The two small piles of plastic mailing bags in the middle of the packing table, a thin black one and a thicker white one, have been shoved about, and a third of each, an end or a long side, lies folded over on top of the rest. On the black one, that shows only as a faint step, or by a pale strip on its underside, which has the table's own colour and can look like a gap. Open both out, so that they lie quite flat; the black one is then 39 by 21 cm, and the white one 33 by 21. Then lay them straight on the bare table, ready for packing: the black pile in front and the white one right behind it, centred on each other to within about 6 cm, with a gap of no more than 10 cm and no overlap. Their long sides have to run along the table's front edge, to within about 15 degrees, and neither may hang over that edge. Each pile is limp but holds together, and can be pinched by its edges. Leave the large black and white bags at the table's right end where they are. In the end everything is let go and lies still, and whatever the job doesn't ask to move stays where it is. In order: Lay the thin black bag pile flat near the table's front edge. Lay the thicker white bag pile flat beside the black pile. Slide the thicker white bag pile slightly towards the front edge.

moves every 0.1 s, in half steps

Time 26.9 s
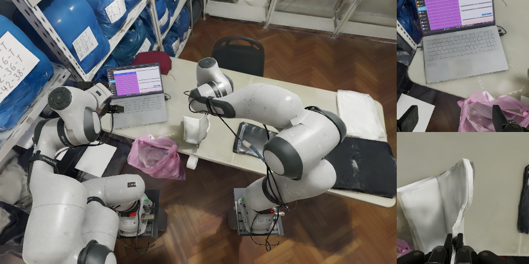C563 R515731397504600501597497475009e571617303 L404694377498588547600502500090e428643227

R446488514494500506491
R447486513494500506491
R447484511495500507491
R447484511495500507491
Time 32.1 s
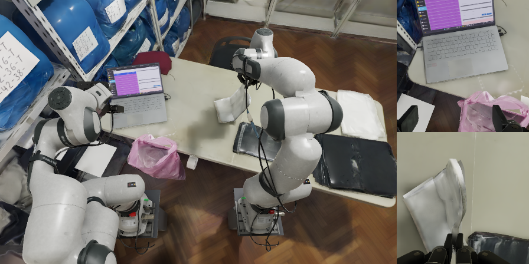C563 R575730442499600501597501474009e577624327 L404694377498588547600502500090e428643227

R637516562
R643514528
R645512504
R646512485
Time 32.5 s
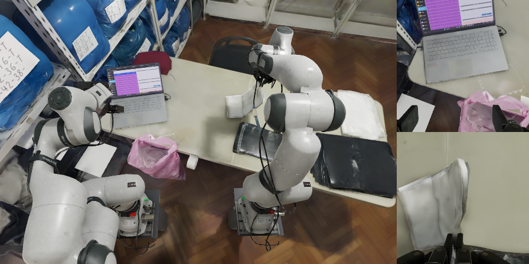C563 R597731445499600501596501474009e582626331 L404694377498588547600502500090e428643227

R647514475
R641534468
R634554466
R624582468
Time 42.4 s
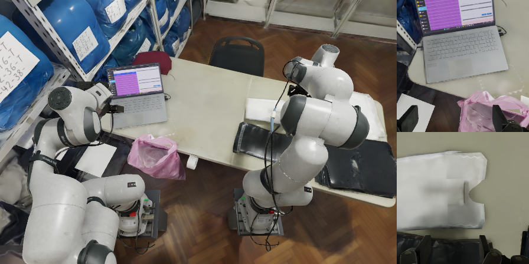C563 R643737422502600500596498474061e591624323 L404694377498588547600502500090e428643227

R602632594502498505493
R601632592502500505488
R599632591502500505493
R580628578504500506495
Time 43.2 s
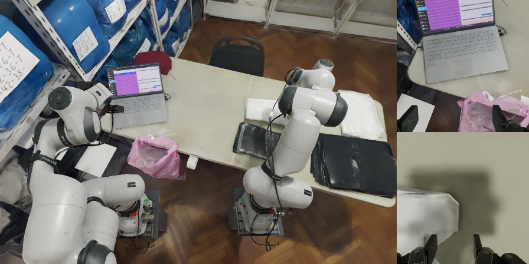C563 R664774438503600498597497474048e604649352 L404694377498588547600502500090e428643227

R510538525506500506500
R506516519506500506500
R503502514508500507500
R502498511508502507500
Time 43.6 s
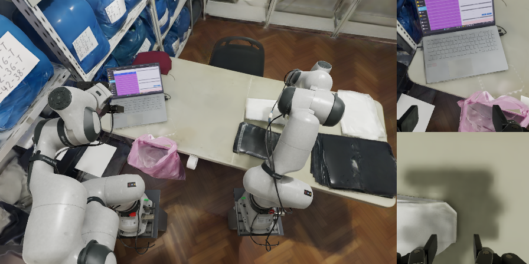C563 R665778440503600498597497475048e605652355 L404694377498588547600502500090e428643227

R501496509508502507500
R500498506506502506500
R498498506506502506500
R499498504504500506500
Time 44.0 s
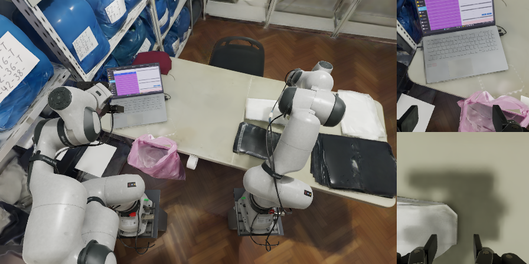C563 R665778440501600500597499474048e605652354 L404694377498588547600502500090e428643227

hold
hold
hold
hold
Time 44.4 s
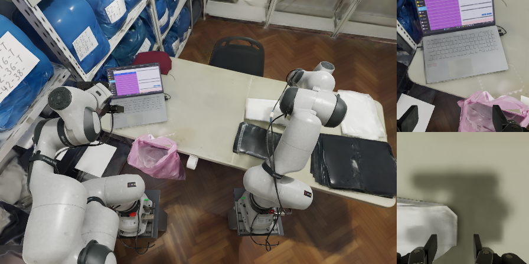C563 R665777441500600501597500474048e606652354 L404694377498588547600502500090e428643227

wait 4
R499504497
R499510497
R497514497
R496520499
R496524499
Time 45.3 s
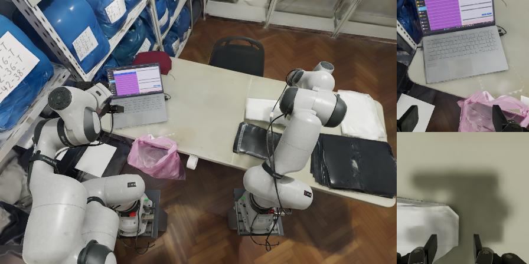C563 R664778441500600501597501475048e606653354 L404694377498588547600502500090e428643227

R496526499
R498526499
R500528500
R500526500
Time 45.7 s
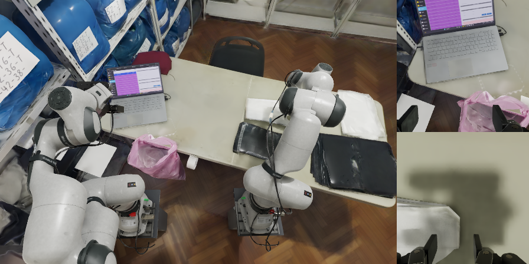C563 R664781441500600500597501475048e607654355 L404694377498588547600502500090e428643227

R502526501
R502526501
R501524503
R501526503
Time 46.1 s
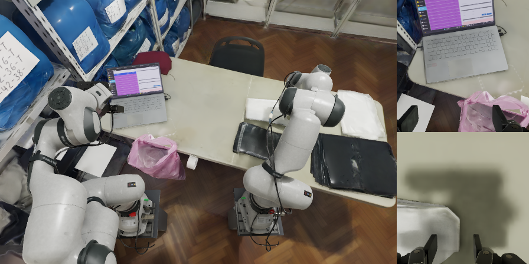C563 R664783440500600500597500475048e607655355 L404694377498588547600502500090e428643227

R501526503
R503524503
R503526503
R503530503
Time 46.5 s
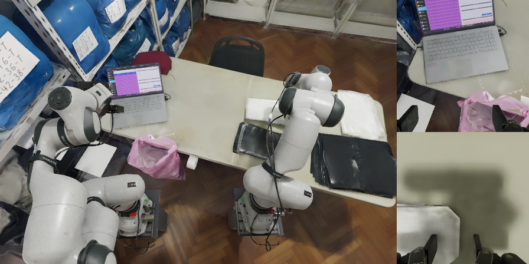C563 R664784440500600500597500474048e607655356 L404694377498588547600502500090e428643227

R504532501
R502536501
R502540501
R502538501
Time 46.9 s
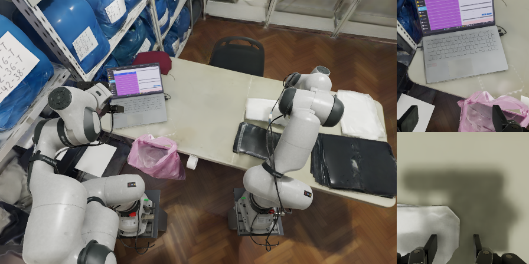C563 R664785441500600501597500474048e607656356 L404694377498588547600502500090e428643227

R502544501
R500500500
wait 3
R499502497500500500460
R499502497500500500460
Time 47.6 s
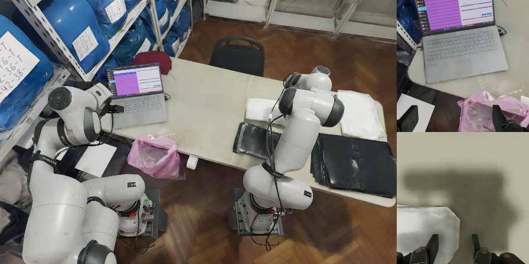C563 R664785441500600501597500475039e607656356 L404694377498588547600502500090e428643227

R499502497500500500460
R501504496500500500466
R502506494498500499476
R502506494498500499487
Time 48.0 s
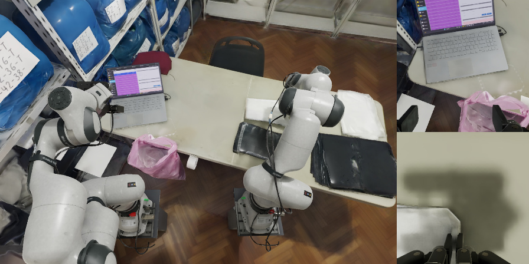C563 R664785441500600501597501475009e607656356 L404694377498588547600502500090e428643227

R501504496498500499491
R501504496500500500491
R501504496500500500491
R501504496
R501504496
R501504496
R501504496
R496480499
R492456499
R489434502
R484412503
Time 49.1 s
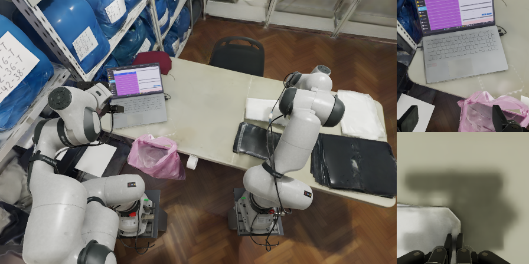C563 R664783441500600502597501474009e607655355 L404694377498588547600502500090e428643227

R479398505498504499491
R473394505498506499491
R470396506496510499491
R469400508496512499491
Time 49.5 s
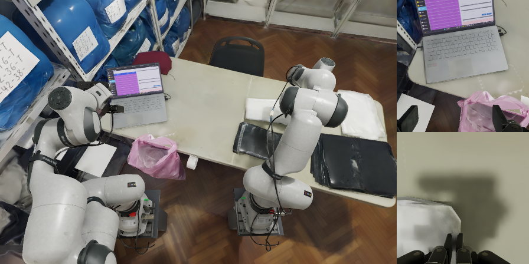C563 R661771444499600503596502473009e605650352 L404694377498588547600502500090e428643227

R478424503496510499491
R485446499497506497491
R494466494495506496491
R496476492495504496491
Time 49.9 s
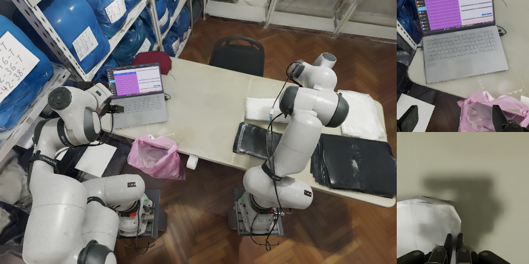C563 R659766445498600503596503471009e604647351 L404694377498588547600502500090e428643227

R497478490495504496491
R496478492495504496491
R496478494
R495480496
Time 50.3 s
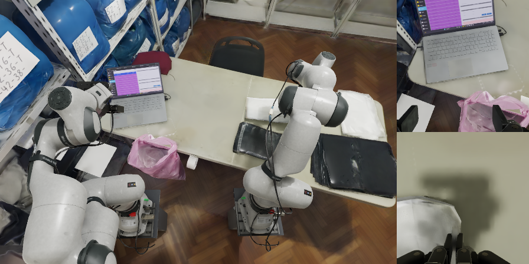C563 R659764444500600501595501469009e603646351 L404694377498588547600502500090e428643227

R497486497
R501494498
hold
R503504499
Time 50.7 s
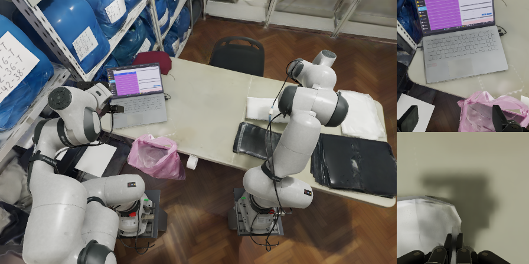C563 R659762444500600501595500469009e602646350 L404694377498588547600502500090e428643227

R500504500
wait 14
R506508502
R512512502
R525528501503502497491
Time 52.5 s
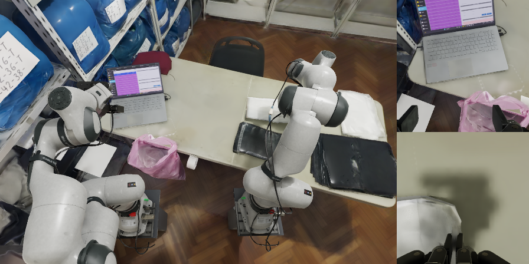C563 R659763444500600501595500469009e602646351 L404694377498588547600502500090e428643227

R538544501506504496491
R549562499506506496491
R554572498505506498491
R549574501
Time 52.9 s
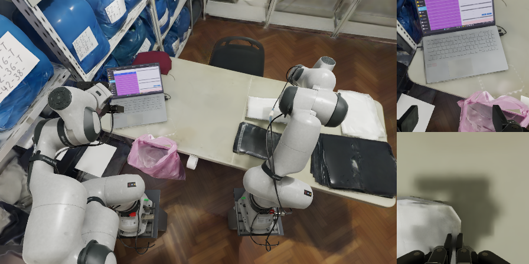C563 R665771442503600502594498467009e604649352 L404694377498588547600502500090e428643227

R543570505
R535558510
R531548515
R525532520505500504491
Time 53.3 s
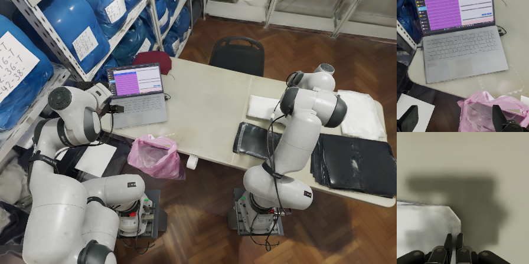C563 R669780440504600502594497466009e607653354 L404694377498588547600502500090e428643227

R520522522505500504491
R515512523505500504526
R513508522505500504526
R511506521505500504524
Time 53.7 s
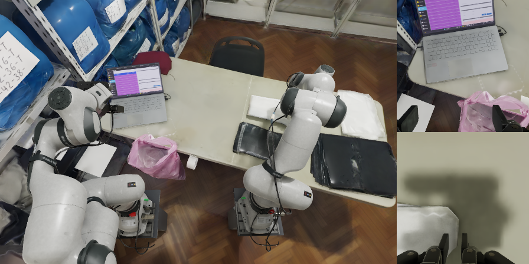C563 R670782440504600502594497466025e608655355 L404694377498588547600502500090e428643227

R508506520505500504515
R507506517505500504505
R505508517505500504500
R505506515
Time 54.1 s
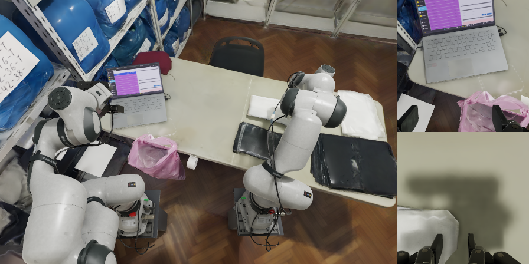C563 R671782441503600503594498466035e609656355 L404694377498588547600502500090e428643227

R505506510
R502504507
hold
hold
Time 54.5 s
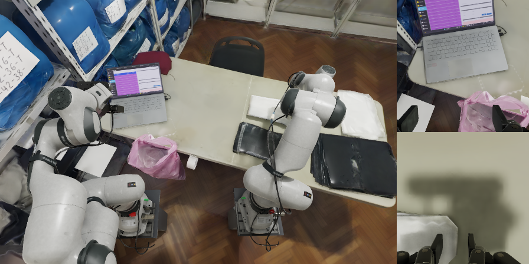C563 R671783443502600504594499466035e609657356 L404694377498588547600502500090e428643227

hold
R499496497
R499498497
R499498496
R499498496
R499498496
R499498496
R499498496
R499498497
R499498497
R499498497
R499498497
R499498497
R499498497
R499498497
R499498497
R499498497
R499498497
R499498497
R499498497
R499498497
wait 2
R499488497
R499476497
R498442495
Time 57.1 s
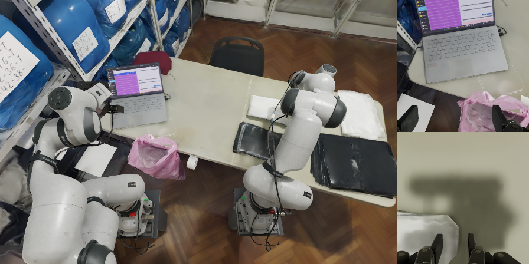C563 R671781443502600504594500466035e609656355 L404694377498588547600502500090e428643227

R496412494
R475382476498500499506
R451362459498498499506
R422356433496498499513
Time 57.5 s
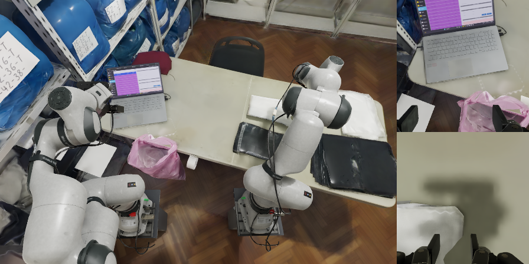C563 R669764442500600505594502467042e606647349 L404694377498588547600502500090e428643227

R399354415494498498509
R387356402494498498515
R382358396495498496508
R383360394495500496515
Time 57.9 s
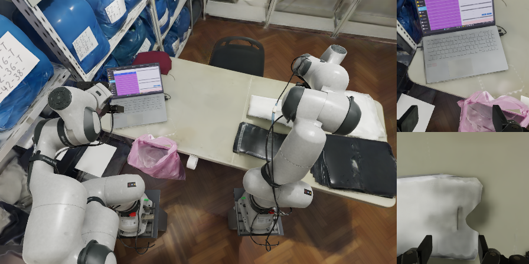C563 R653742432499600503595502469060e597630334 L404694377498588547600502500090e428643227

R385362395497500497508
R388364398497500497515
R392364399497500497508
R399370408498500495514
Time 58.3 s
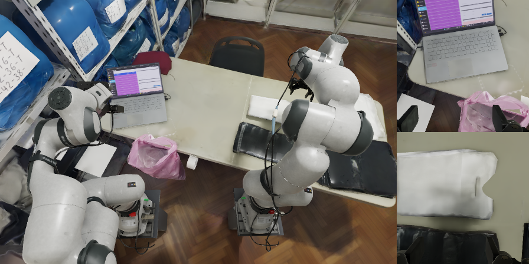C563 R636720418498600501596502471077e589620313 L404694377498588547600502500090e428643227

R405378417499500496507
R421398431500500494509
R438416443500502494500
R461444460500502494505
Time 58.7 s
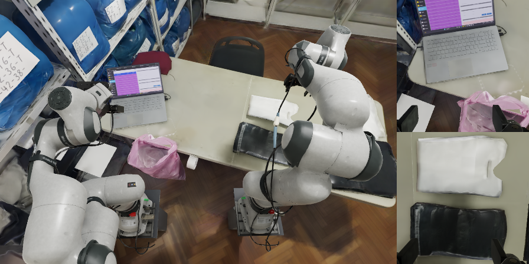C563 R623703407497600500596503473087e585616296 L404694377498588547600502500090e428643227

R477466475500504494500
R493486489498504493500
R501498498498504493500
R504504506498504493500
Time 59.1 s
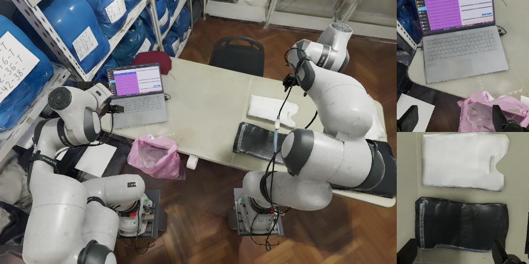C563 R620700404497600500596503473089e584616291 L404694377498588547600502500090e428643227

R506504506498504493500
R507502509501504492500
R507500509501504492500
R505500510500502494500
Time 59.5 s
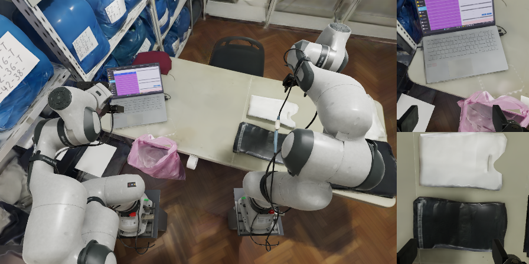C563 R620700404498600500596502472089e584616291 L404694377498588547600502500090e428643227

R505500510
R505500510
R505500510
R505500508
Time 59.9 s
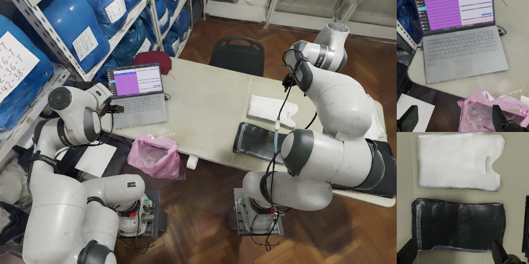C563 R620700405500600500596500471089e584616291 L404694377498588547600502500090e428643227

R504502506
R503502503
R503502503
hold
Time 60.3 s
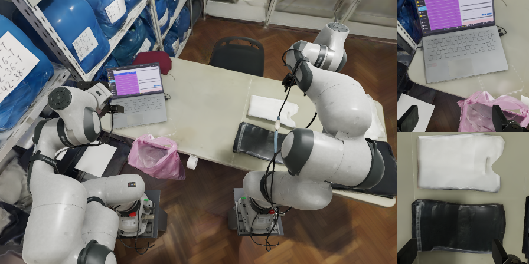C563 R620700405500600500596500471089e584616292 L404694377498588547600502500090e428643227

hold
hold
hold
hold
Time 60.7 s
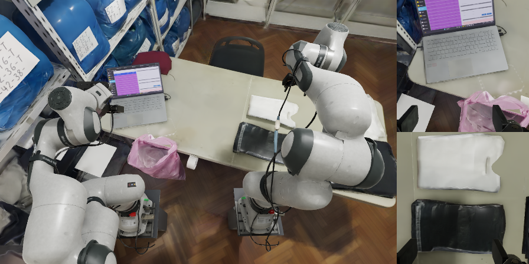C563 R621700405500600500596500471089e584616292 L404694377498588547600502500090e428643227

hold
hold
hold
hold
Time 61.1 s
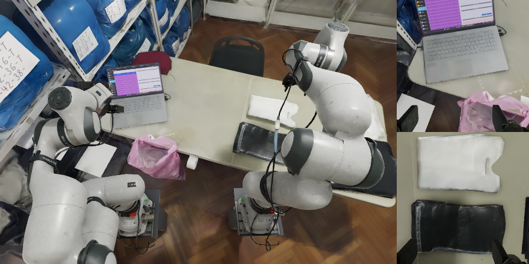C563 R621700405500600500596500471089e584616292 L404694377498588547600502500090e428643227

hold
hold
hold
hold
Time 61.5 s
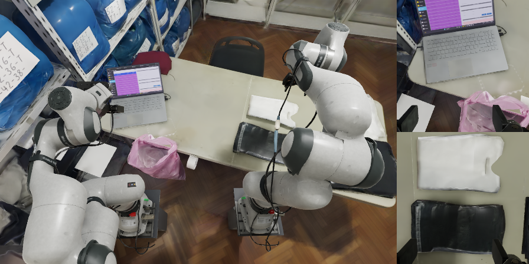C563 R621700405500600500596500471089e584616292 L404694377498588547600502500090e428643227

done
